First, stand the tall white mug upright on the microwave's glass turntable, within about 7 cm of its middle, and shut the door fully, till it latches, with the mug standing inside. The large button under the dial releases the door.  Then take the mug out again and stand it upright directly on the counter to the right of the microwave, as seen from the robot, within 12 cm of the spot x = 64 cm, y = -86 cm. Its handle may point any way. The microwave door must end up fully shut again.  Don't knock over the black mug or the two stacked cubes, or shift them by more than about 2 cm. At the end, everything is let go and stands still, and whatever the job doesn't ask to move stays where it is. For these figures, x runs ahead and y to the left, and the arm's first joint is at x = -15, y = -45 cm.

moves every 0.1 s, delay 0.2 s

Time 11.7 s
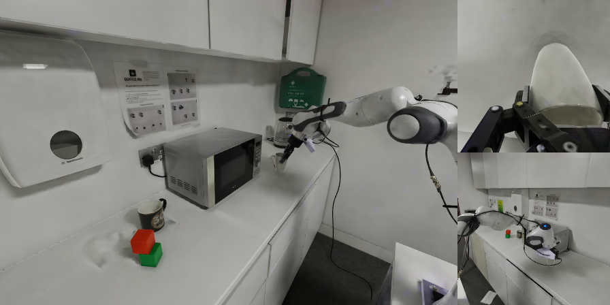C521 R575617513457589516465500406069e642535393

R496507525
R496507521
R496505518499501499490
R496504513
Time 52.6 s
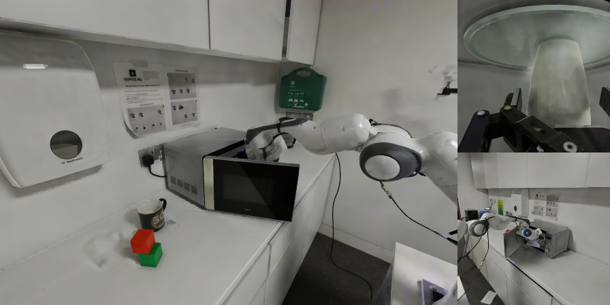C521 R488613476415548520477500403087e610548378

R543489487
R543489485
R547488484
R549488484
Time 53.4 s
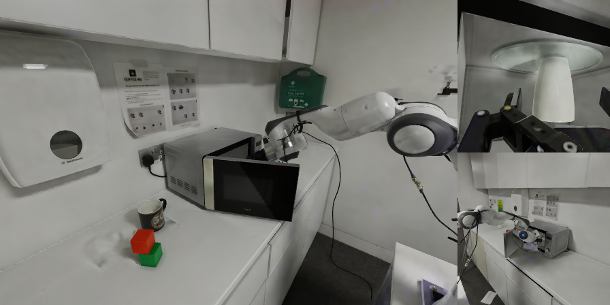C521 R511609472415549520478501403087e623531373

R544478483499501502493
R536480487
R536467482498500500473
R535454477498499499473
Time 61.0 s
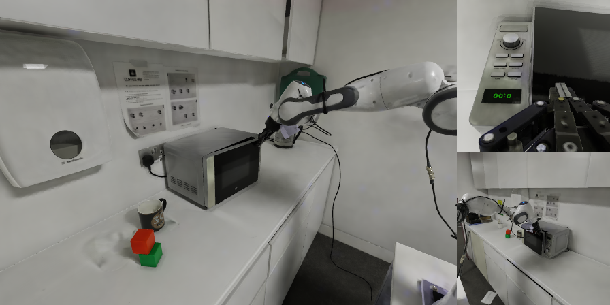C521 R535583482458585533438500421000e637519370

R501499498
R502500498
R502500499
R502500498
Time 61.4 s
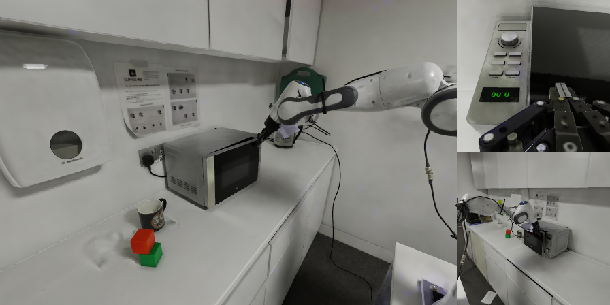C521 R535583482458585532438500421000e637520370

R502500498
R502500498
R502500498
R502500498
R502500498
R501500498
R501500498
R502500498
R502500498
R501500499
R501500499
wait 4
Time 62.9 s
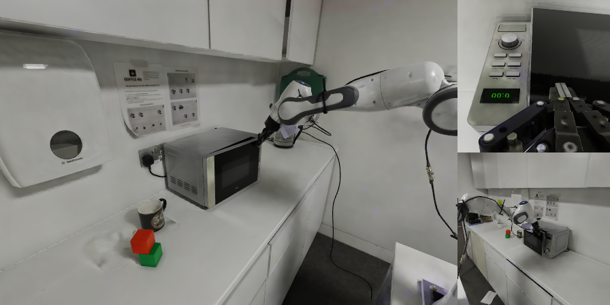C521 R535583482458585532438500421000e637519370

R497500502
R495500504
R494500505
R492499508
R490499510
R489499511
R487500513
R485502514
R485502515
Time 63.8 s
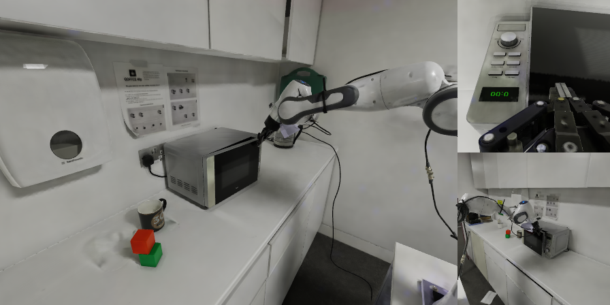C521 R534582482458585532439500421000e636520370

R484502516
R483502517
R483501518
R481501519
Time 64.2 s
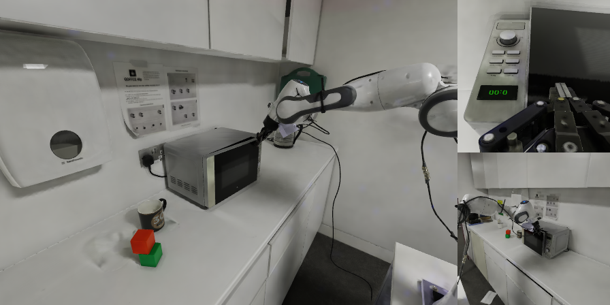C521 R533582482459586531439499421000e635521371

R479501520
R479501521
R477501522
R476501523502501502500
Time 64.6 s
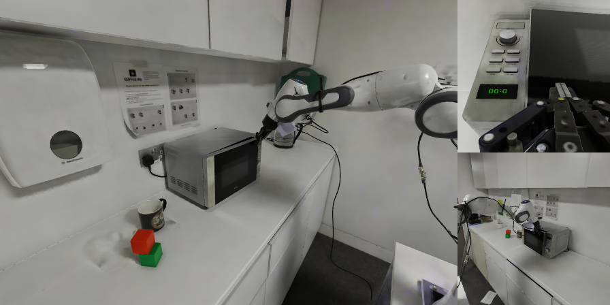C521 R532582483459586530439499421000e634522372

R476501523502501502500
R475502523503501503500
R474502524503501503500
R475502523503501503500
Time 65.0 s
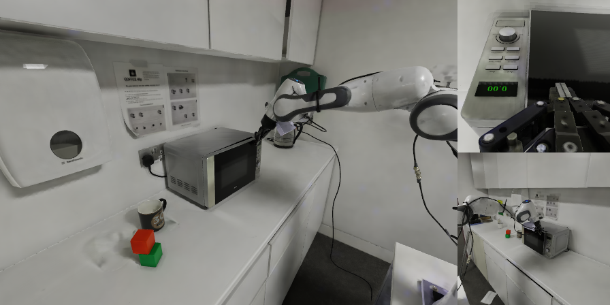C521 R531582484460587530439499420000e633524374

R475501523503501503500
R475501523502501502500
R477501521502501502500
R476501522502501502500
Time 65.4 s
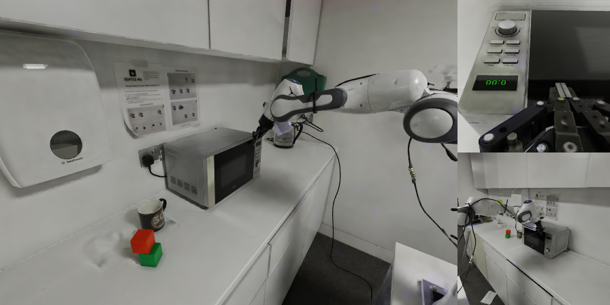C521 R529582487459586530440499420000e631526375

R500500500500500500500
hold
hold
hold
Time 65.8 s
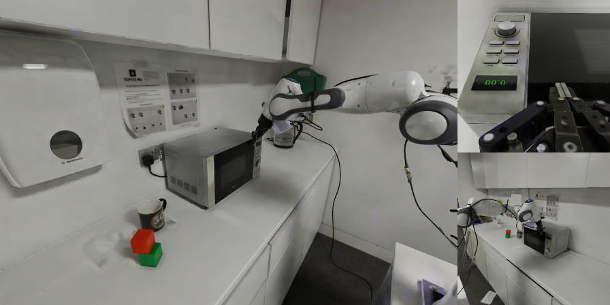C521 R529582486461587528440499420000e631527376

R513503496
R526506491
R531506489
R537513491502496502500
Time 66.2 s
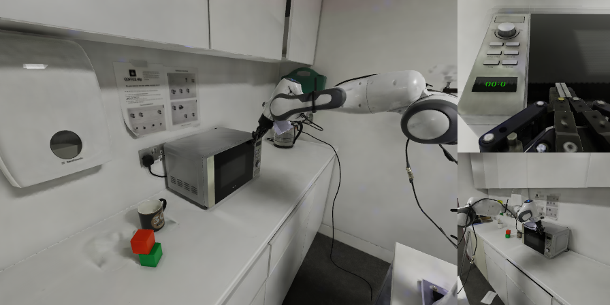C521 R530583486460587529439499421000e632525375

R538519495503493504500
R536524497503492505500
R532530504505490507500
R527534509506488508500
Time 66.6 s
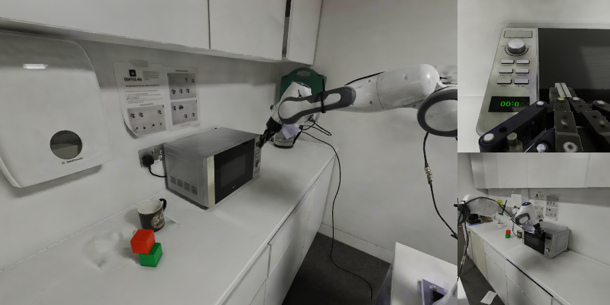C521 R541588485457586529442498419000e638520372

R523536514507487509500
R522537518507487510500
R521537521507487511500
R518535523507488510500
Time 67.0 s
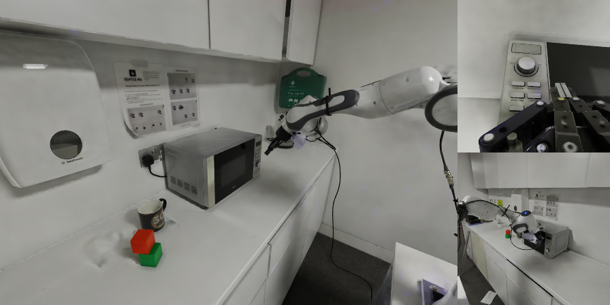C521 R549599487447580527451497413000e643519374

R512527521506491508500
R507522520506492507500
R503518518506493507500
R502516518505494507500
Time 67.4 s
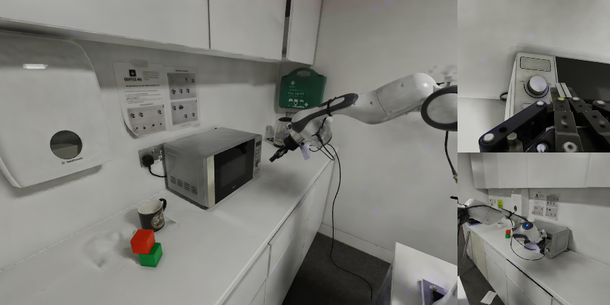C521 R555608490438575524461497408000e646521379

R503514518504495506500
R503512518504496505500
R501509517503496505500
R499507516503496505500
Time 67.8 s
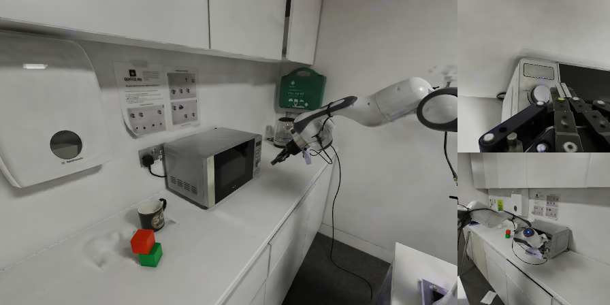C521 R557613492434571522466498406000e647522382

R498506516503496505500
R498506516503496505500
R498505517502496505500
R497503516502497505500
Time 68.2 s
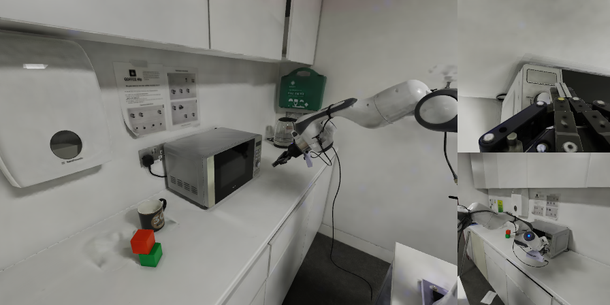C521 R559616493432570522468499405000e648524384

R496500515501498505500
R494498514501498504500
R494497513501498504500
R494497512501498504500
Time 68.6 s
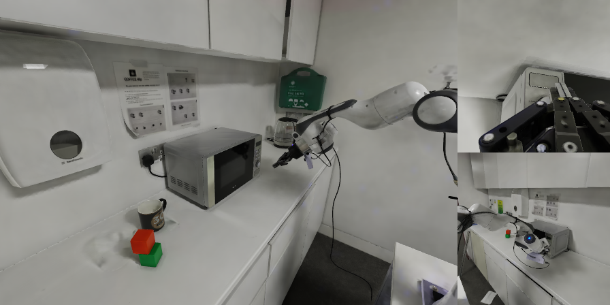C521 R560617494431569522469499405000e649524385

R494498512501498504500
R496499511501499503500
R497500509
R498500505
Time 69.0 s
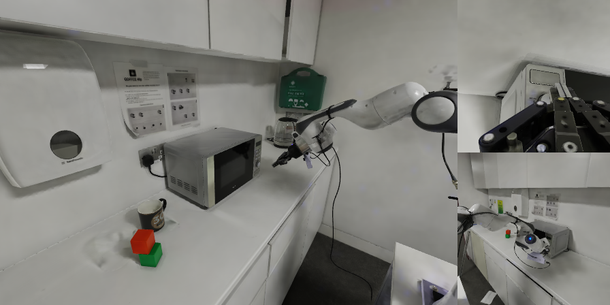C521 R559617496429567521470499404000e649525387

R498500501
R499499499
R500499498
R501499498
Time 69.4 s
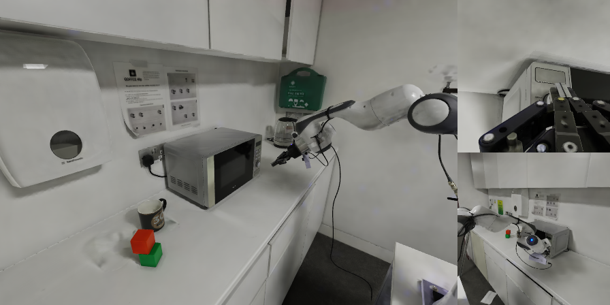C521 R558617497428566521471499404000e649527388

R501499498
R502499498
R502499498
R502499498
R502499498
R502499498
R502499498
R502499498
R502500498
R502500498
R502501498
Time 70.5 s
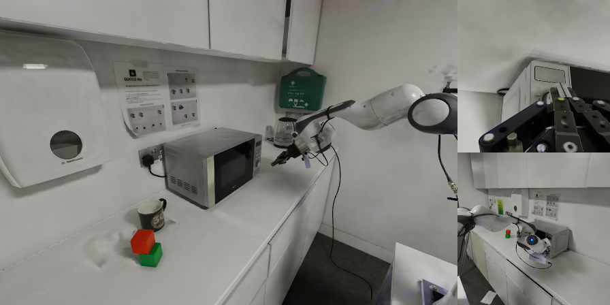C521 R558616497428566521471499404000e649527388

R501501499
hold
hold
hold
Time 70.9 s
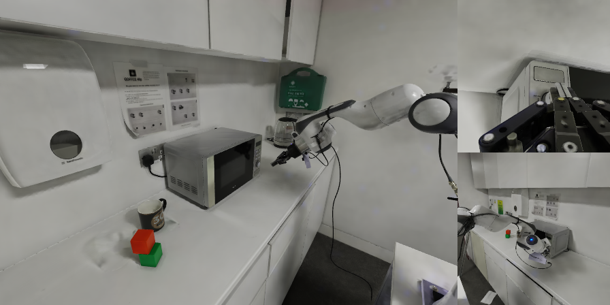C521 R558617497428566521471499404000e649527388

hold
R490511503500500501500
R480522506500501502500
R480521507
R472529511
R468530516503500503500
R470525518503500504500
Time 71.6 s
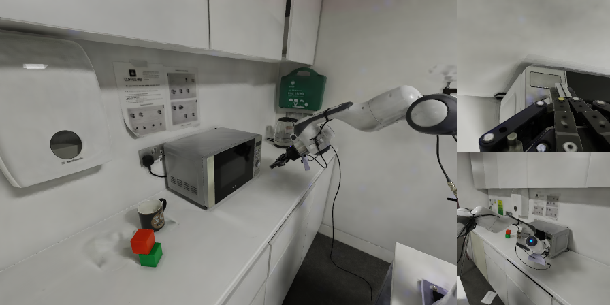C521 R555621495428567520470497405000e647529390

R470523521503501504500
R472520522503501503500
R473517522503501503500
R477512519503501503500
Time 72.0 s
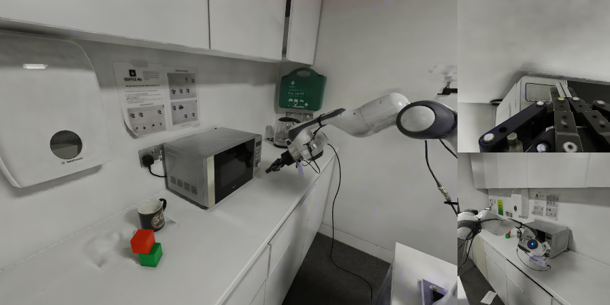C521 R549628497427565521470497405000e645534393

R479509520503501502500
R481506520503501502500
R482505520503501502500
R483505519
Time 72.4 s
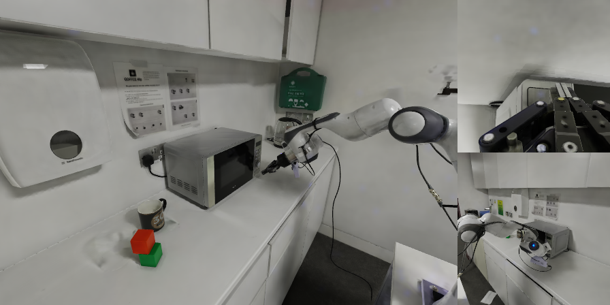C521 R545630499426564521470497405000e642538396

R485506518
R487507516
R488507516
R490507515
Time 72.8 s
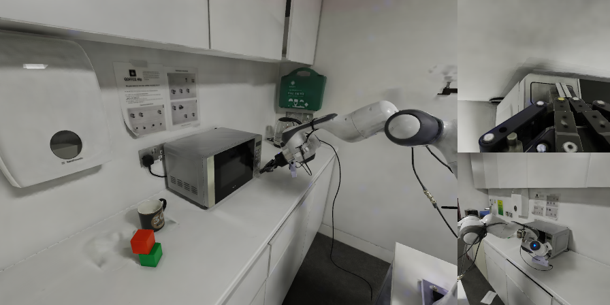C521 R542630501425563522470498405000e641540397

R490507515
R490507514
R491507513
R492507513
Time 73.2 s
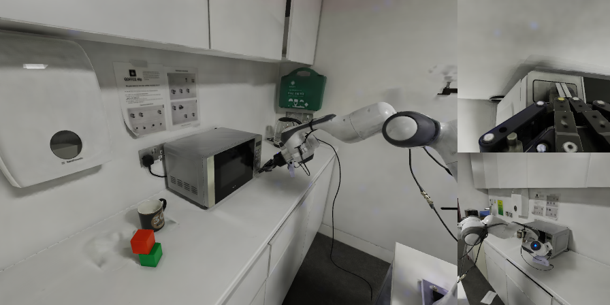C521 R541630502425562522470498405000e640541398

R492506513
R492506512
R492505512
R493502510
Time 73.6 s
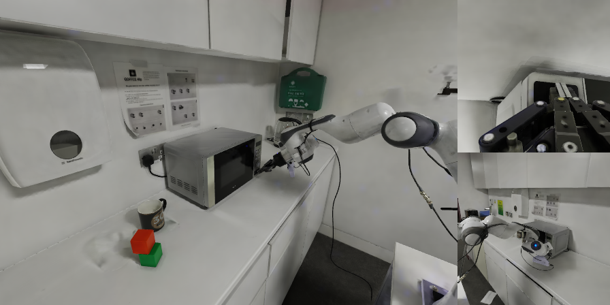C521 R540631503426563522470498405000e640542398

R494498510
R496496508
R497496506
R498496506
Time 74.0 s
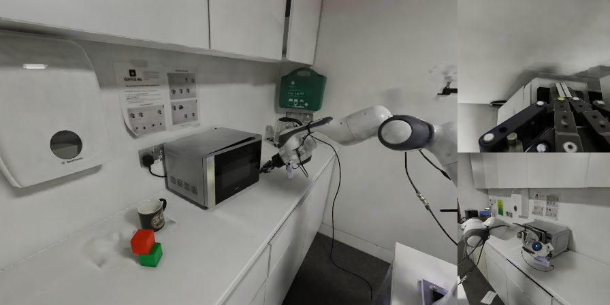C521 R539632504426563522470498405000e639544399

R498496505
R498496505
R512493499
R525490492
